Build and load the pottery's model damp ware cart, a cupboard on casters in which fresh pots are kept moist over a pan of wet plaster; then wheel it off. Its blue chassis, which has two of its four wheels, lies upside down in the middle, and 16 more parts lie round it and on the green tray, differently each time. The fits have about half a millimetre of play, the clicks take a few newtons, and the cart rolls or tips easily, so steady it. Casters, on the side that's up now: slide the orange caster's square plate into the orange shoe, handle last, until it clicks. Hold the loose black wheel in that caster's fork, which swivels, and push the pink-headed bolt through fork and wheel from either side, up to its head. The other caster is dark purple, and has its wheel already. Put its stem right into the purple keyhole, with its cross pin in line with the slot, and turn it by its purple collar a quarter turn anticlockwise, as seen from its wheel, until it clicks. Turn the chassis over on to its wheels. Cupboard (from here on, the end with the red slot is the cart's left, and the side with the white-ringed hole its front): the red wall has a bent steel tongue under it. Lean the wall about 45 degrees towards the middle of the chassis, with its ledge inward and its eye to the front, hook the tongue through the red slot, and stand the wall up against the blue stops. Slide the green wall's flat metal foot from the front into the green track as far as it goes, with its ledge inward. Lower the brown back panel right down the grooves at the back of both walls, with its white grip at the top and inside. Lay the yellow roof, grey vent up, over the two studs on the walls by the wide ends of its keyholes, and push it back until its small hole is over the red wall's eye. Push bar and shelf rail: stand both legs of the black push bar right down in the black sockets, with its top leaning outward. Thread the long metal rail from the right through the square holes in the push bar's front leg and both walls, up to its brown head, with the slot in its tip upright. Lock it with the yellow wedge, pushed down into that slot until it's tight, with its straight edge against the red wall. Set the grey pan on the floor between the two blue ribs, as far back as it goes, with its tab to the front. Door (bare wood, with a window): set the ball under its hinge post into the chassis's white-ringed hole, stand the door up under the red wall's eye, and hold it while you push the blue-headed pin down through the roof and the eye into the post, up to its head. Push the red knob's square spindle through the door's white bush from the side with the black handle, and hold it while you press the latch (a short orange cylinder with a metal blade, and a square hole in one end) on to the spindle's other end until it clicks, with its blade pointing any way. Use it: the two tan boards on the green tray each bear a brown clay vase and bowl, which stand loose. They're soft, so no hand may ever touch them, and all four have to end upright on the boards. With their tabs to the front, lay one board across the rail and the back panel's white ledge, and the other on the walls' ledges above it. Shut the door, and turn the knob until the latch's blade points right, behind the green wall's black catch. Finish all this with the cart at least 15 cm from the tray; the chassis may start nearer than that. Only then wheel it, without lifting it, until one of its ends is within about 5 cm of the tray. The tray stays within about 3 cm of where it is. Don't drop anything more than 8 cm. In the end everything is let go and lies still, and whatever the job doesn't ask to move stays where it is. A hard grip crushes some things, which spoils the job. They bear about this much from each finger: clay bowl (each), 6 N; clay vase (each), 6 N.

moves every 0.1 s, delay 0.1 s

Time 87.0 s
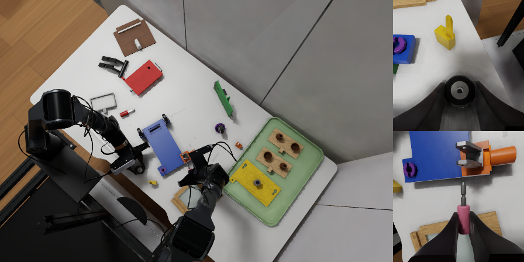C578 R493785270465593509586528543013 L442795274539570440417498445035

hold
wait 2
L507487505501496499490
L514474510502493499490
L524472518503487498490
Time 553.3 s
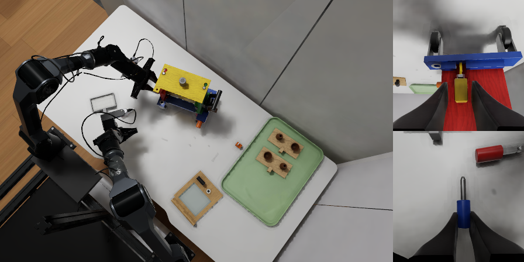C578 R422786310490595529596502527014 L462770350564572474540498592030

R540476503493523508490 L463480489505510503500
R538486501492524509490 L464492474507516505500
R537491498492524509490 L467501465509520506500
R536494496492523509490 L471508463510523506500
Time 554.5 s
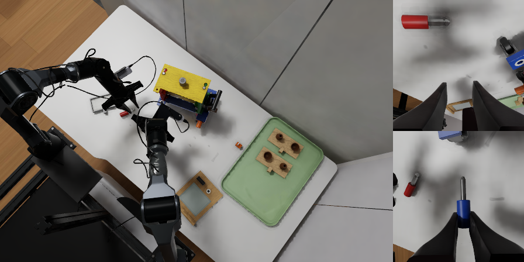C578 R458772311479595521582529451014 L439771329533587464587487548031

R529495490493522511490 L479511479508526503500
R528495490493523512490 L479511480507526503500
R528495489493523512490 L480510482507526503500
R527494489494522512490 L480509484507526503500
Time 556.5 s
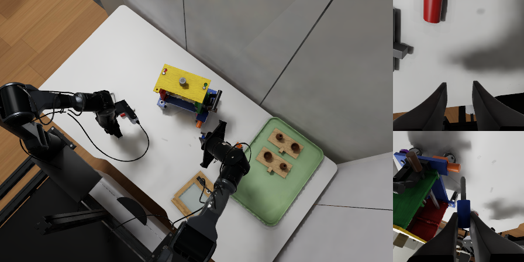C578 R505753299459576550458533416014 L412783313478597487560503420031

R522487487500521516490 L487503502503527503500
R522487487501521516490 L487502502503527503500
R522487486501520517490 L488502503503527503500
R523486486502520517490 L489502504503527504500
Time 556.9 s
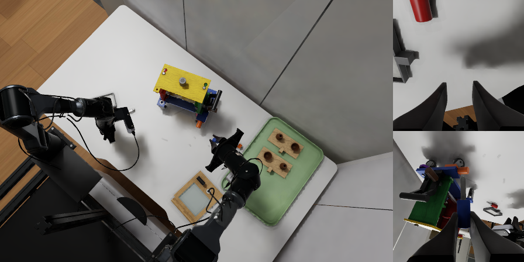C578 R513748296461570560437528427014 L409784314472596496538507408031

R523485485502520517490 L490502504503526504500
R523485485503520517490 L490501504502526504500
R522484485503520517490 L491501504502526505500
R513490489502513512490 L493501503501519503500
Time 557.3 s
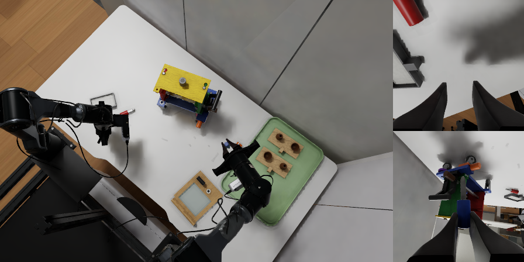C578 R524742291468561572417518448014 L406784315468595508507511401031

R511492490502511511490 L494500503501517503500
R510493490503510511490 L494501503501515503500
R509493490503511511490 L495500503501515503500
R508494492502509509490 L495500502501513502500
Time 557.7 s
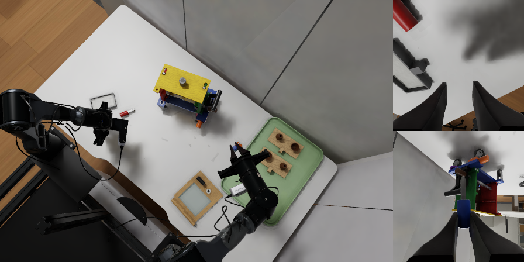C578 R530738288473555579409511461014 L405784316467593515488512401031

R505495493502507508490 L496500502501511502500
R504497494502506508490 L496501501501510502500
R503498494502505507490 L496501501500509502500
R503498495501504507490 L496501501500508502500
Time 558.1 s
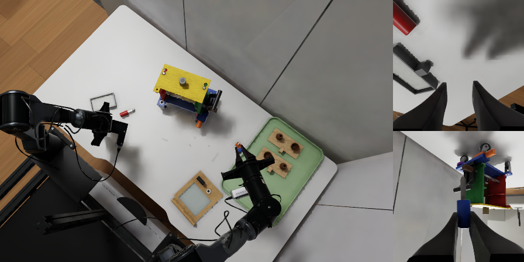C578 R533736286477552582405508469014 L404784317467592520478513403031

R502498495501504507490 L496501501500508502500
R502497495501504507490 L496501501500508502500
R501498496501504506490 L496501501500507502500
R499500498501502505490 L496501500500505501500
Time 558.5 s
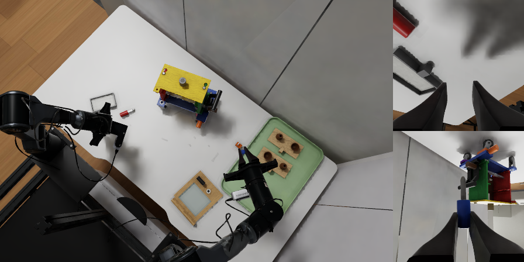C578 R535734284479550584404504474014 L404784318468592522471513405031

R497502499500501504490 L496501500500503501500
R496502499500500504490 L496501500
R496503499500500503490 L497501500
R496503499500500503490 L496501500
R496503499500500503490 L497501500
R496503500500500503490 L497501500
R496503500500500503490 L497501499
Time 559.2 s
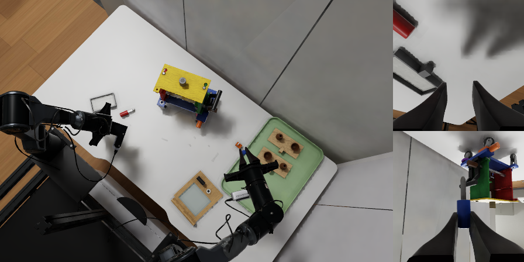C578 R535734284480549585403503475014 L404784318468592523469513406031

R497502500 L496501499
R497502500 L497501500
R497502500 L496501500
R497502500 L496501500
R497502500 L496501500
R497502500 L496501500
R498501500 L496501500
L498500500
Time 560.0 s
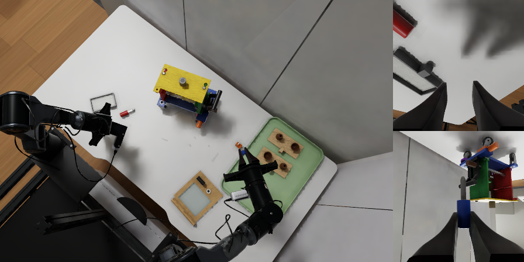C578 R535734284479549585403502475014 L404784318467592523469513406031

hold
hold
hold
L499500501500503500500
L498501502501506501500
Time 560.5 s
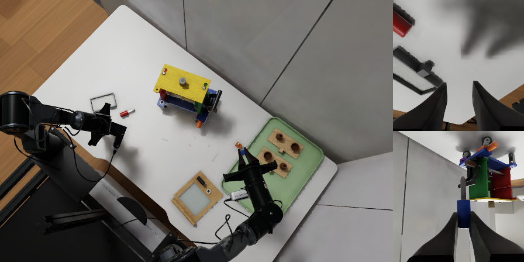C578 R535734284479548585403502475014 L403784318467592524468512406031

L498502504502509503500
L498502505502512504500
L498503507503515505500
L496504508503517506500
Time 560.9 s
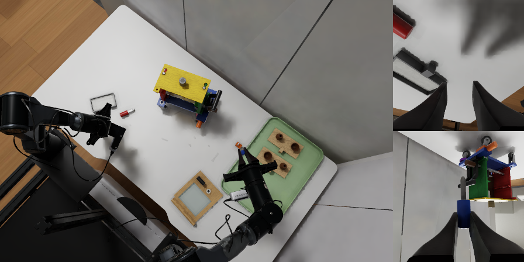C578 R534734284479548585403501475014 L403784319468590528458514410031

L496504508504519507500
L497504509504521508500
L498504509504522508500
L499505509504522509500
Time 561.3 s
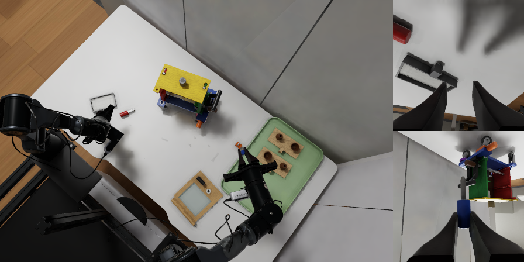C578 R534734284479548585403501475014 L402784322470587539439514422031

L500504509504522509500
L501504508504522509500
L502504508503522509500
L503504508503522509500
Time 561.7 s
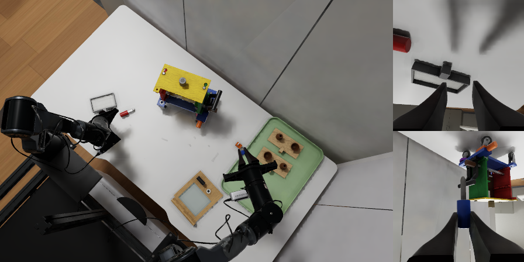C578 R534734284479548585403501475014 L403785325473583548423511437031

L503505507503521509500
L503505507504521508500
L503506506503519508500
L503506506503517507500
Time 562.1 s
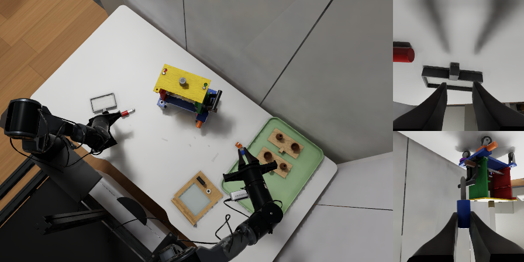C578 R534734284479548585403501475014 L405786328480579557409506460031

L500511509502512506500
L497514510501507504500
L496512509500503503500
L496510508
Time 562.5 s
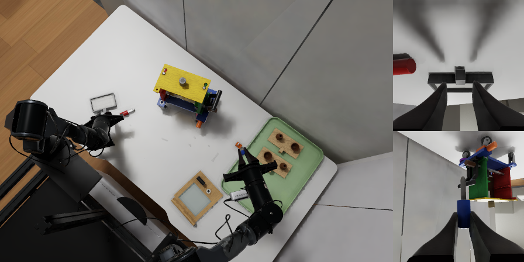C578 R534734284479548585403501475014 L406789330484578561403501474031

L496510508
L495508506
L495507505
L495507506
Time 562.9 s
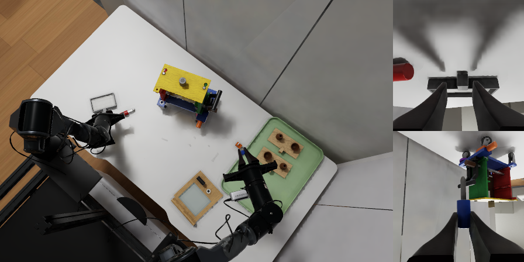C578 R534734284479548585403501475014 L406791332485578561403501475031

L495508506
L495508506
L494508506
L494507505
